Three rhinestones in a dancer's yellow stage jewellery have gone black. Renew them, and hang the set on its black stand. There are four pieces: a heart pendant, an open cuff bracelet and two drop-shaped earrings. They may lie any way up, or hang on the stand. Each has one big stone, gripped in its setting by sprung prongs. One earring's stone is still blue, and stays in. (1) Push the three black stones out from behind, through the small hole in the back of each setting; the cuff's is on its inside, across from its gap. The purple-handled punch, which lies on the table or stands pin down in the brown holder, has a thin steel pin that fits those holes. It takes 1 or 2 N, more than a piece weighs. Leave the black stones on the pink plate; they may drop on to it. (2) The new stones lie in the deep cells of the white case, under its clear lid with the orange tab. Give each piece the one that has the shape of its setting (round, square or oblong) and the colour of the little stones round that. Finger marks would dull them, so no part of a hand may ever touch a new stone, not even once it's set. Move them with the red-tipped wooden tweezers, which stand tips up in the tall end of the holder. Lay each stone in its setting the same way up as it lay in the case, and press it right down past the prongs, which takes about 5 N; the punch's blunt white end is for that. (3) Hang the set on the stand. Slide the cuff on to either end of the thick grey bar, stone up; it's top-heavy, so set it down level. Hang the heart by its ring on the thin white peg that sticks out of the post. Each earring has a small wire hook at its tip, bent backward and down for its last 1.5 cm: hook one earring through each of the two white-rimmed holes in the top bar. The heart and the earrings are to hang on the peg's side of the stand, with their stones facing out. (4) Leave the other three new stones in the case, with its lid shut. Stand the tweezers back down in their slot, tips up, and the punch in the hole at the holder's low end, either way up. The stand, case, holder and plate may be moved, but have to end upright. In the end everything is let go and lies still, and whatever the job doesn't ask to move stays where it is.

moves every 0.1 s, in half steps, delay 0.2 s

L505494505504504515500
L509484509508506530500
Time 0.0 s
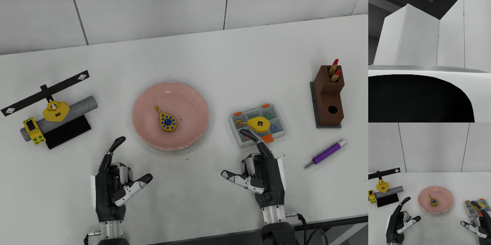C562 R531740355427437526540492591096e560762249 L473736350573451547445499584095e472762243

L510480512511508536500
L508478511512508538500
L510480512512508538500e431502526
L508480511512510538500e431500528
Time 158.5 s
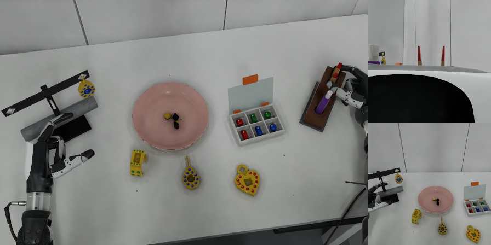C562 R599748411419457540544499590036e605740305 L443730363588489547452479585085e431756255

hold
R500502500500500500490
R500502500500500500490
hold
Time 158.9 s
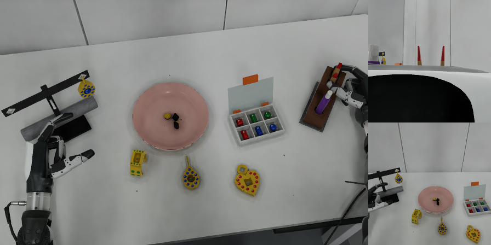C562 R599748411418457539544499590030e605740305 L443730363588489547452479585085e431756255

hold
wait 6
R500476500
R502450500
R496430497
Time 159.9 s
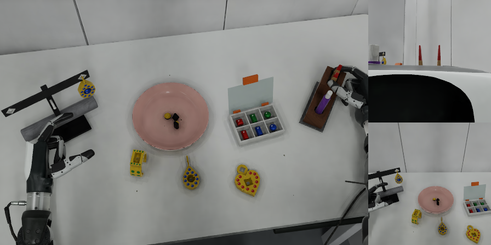C562 R599748411419457541545500589027e606740305 L443730363588489547452479585085e431756255

R503422496
R501426496
R501428496
R501428496
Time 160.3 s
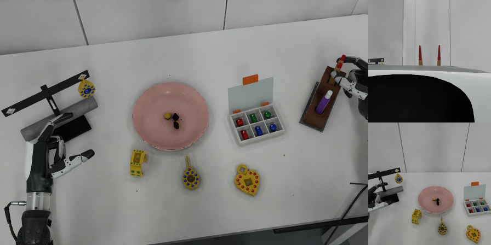C562 R598736411419457540544500590027e609739303 L443730363588489547452479585085e431756255

R501428496
R497438495505500493500
R491448494508500487500
R481468489514498478500
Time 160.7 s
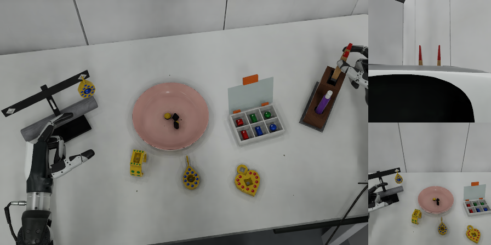C562 R598725411419458540545499589026e612737302 L443730363588489547452479585085e431756255

R474484486519498471500e520492487
R470494483521498469500e519496485
R469502479520498465500
R469502479520496465500
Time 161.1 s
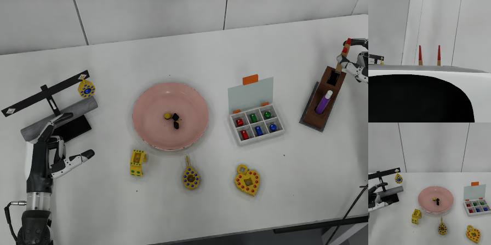C562 R595720409412469537544481588026e615736301 L443730363588489547452479585085e431756255

R469500479521496467500
R471500479521496467500
R471502479519496467500
R471502477519496467500
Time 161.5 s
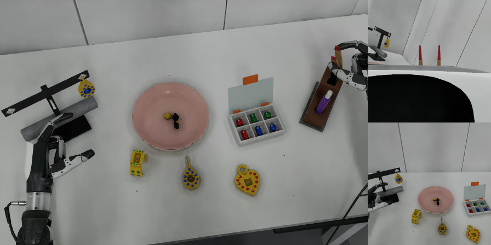C562 R589721406407487533536459584026e616736298 L443730363588489547452479585085e431756255

R471500477521496467500
R471502475521494467500
R471504475519494469500
R471504475519494469500
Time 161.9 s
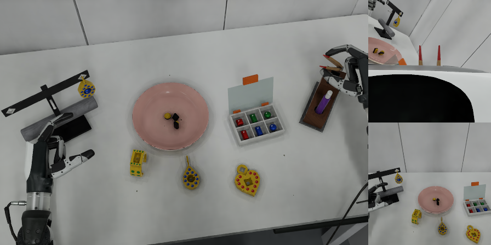C562 R584722402405505531522440577026e617736296 L443730363588489547452479585085e431756255

R471504475521494467500
R472504473521492467500
R474506474519492467500
R476506474519494467500
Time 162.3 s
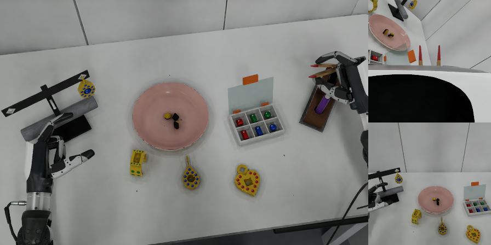C562 R579724398408523531504426567026e618736295 L443730363588489547452479585085e431756255

R476506474521492469500
R474508474521490469500
R476510474519492469500e527472496
R478512474519492469500e533466497
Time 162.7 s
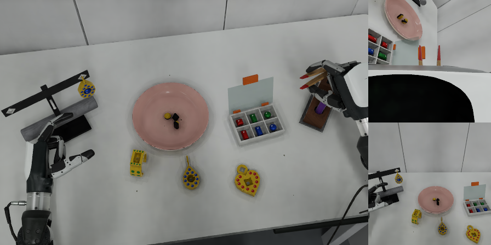C562 R574726394414540532482418555026e621734294 L443730363588489547452479585085e431756255

R478514474520492465500
R479516477519492467500
R479510478521492469500
R481512479521490471500e525462508
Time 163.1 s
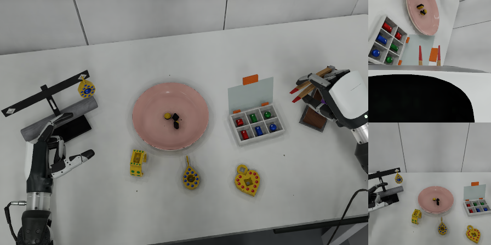C562 R570730389424554534460418542026e625730293 L443730363588489547452479585085e431756255

R481514481521490471500e526456512
R484518483522490465500
R484516485523490467500
R486516488523490469500
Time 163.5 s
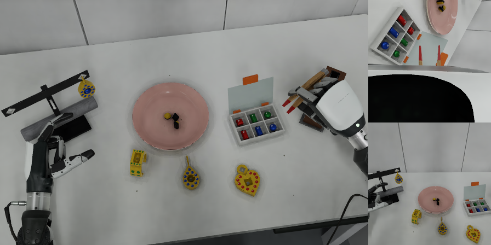C562 R566734385435565539440424526026e628725294 L443730363588489547452479585085e431756255

R487516492523492471500e512470516
R489516494523492471500e511468520
R489520494521490467500
R490520498521490469500
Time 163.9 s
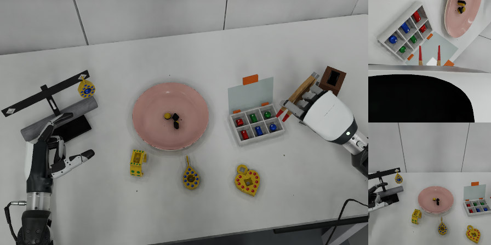C562 R563738382446571546424436510026e629722296 L443730363588489547452479585086e431756255

R491518503523490471500
R493518505523490471500
R493518507523490471500
R492518511523490471500
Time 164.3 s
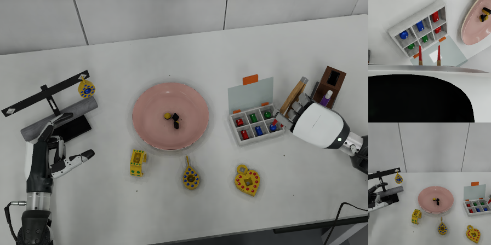C562 R562744382459574554411455495026e629720299 L443730363588489547452479585086e431756255

R492520513523490471500
R490520515523490471500
R489518517523490471500
R491518519522490473500
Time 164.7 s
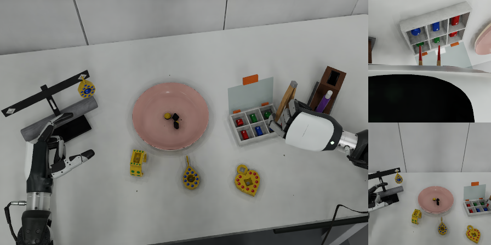C562 R561750383472572563404478482026e627719303 L443730363588489547452479585086e431756255

R491516519520490477500
R494508513512494488500
R494506509507498495500
R497508506507498495500
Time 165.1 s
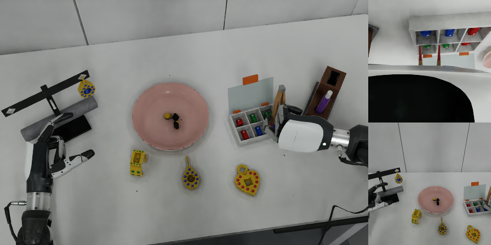C562 R560755386479568570403496475026e625718307 L443730363588489547452479585086e431756255

R495512503505498495500
R495504503
R495504503
R498506502
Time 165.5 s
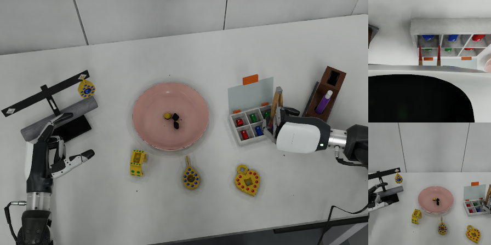C562 R560757387480567571403499474026e623719308 L443730363588489547452479585086e431756255

R498510502
R498510500
R498506500
hold
